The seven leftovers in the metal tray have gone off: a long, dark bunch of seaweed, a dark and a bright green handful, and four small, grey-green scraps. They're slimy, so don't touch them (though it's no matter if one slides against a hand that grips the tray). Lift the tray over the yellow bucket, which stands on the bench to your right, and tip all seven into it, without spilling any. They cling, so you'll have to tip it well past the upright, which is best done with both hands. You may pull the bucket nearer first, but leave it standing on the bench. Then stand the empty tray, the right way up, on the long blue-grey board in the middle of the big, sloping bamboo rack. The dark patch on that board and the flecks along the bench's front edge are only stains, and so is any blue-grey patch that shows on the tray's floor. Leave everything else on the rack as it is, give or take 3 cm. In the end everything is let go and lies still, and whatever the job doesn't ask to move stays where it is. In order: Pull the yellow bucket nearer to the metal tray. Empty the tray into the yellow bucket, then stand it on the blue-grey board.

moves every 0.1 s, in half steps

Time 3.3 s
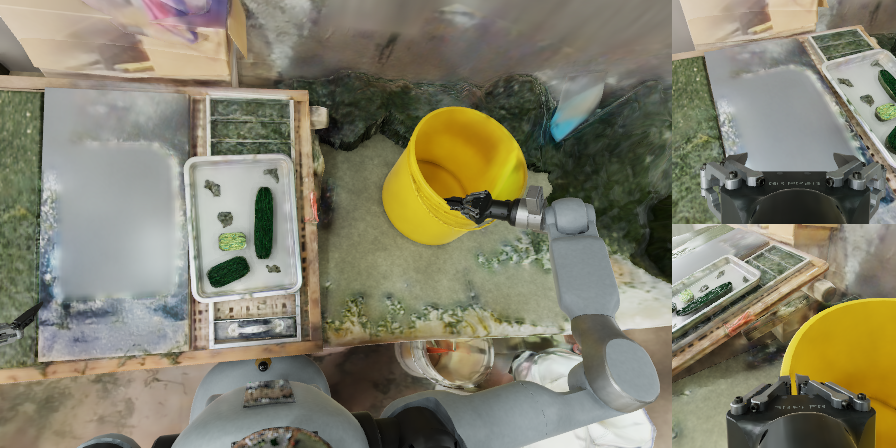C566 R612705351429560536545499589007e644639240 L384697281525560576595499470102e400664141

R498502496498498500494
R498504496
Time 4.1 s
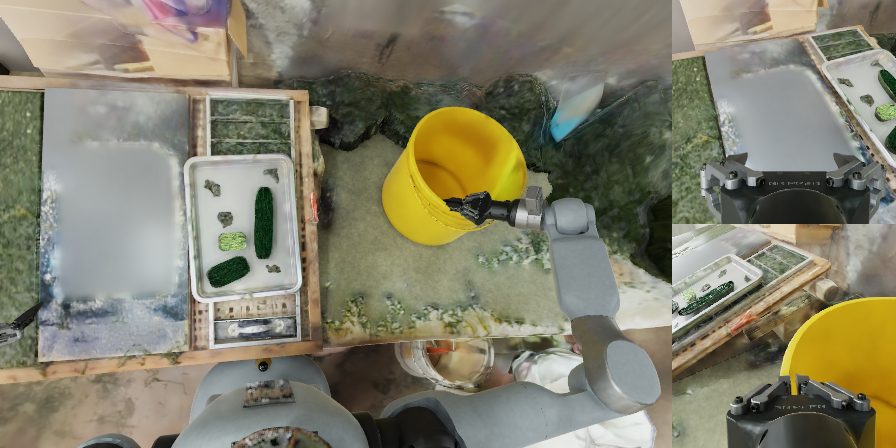C566 R611705350429561536545499590007e644640238 L384697281525560576595499470102e400664141

R471492465
R462490457
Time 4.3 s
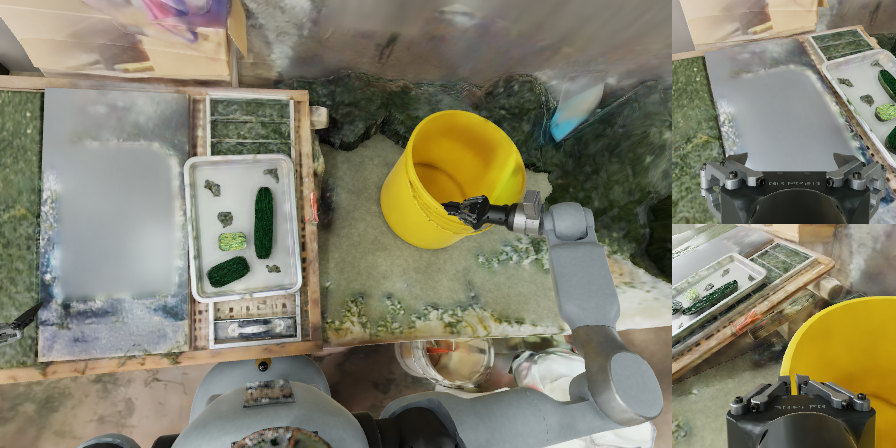C566 R609705346430562536545500589007e645642233 L384697281525560576595499470102e400664141

R447490443
R435490436
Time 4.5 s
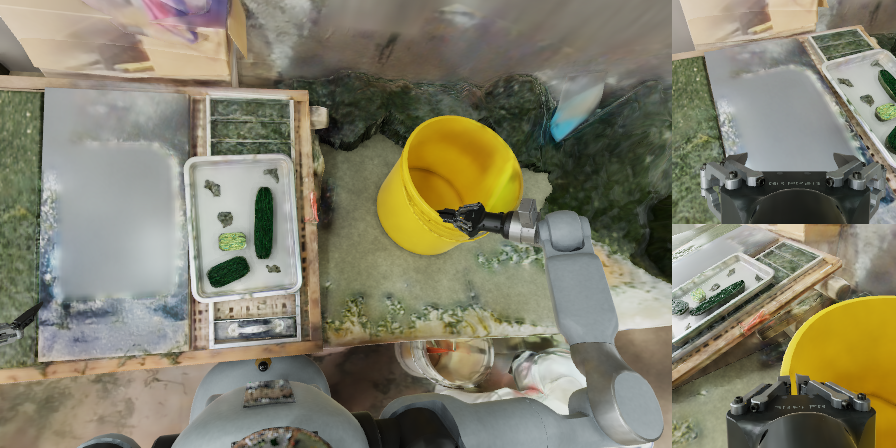C566 R604705340430562536545500589008e646646226 L384697281525560576595499470102e400664141

R430490432
R430490430
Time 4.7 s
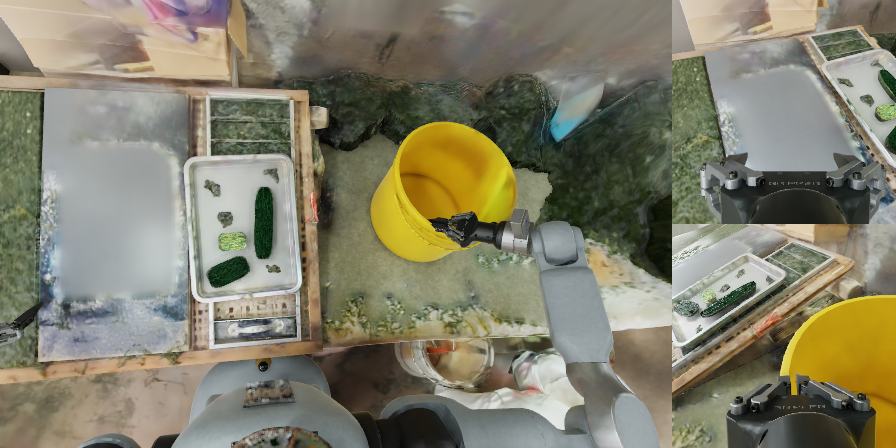C566 R598705333430562536545500589008e646651218 L384697281525560576595499470102e400664141

R432492430
R432490430
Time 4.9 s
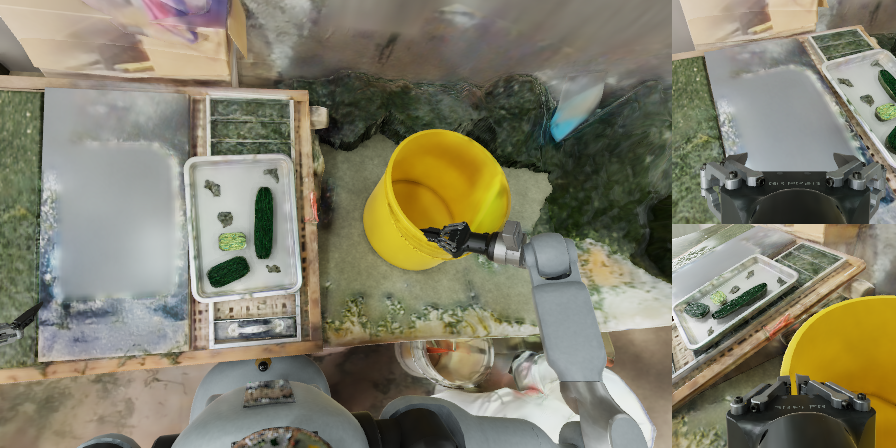C566 R592705326430562535545500589007e646655210 L384697281525560576595499470102e400664141

R434490430
R434492432
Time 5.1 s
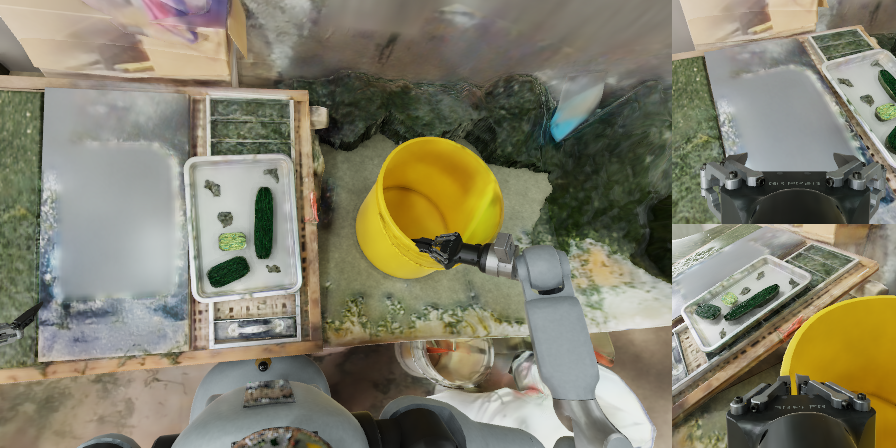C566 R585705319430562535545500589007e644660204 L384697281525560576595499470102e400664141

R443494443
R452494450
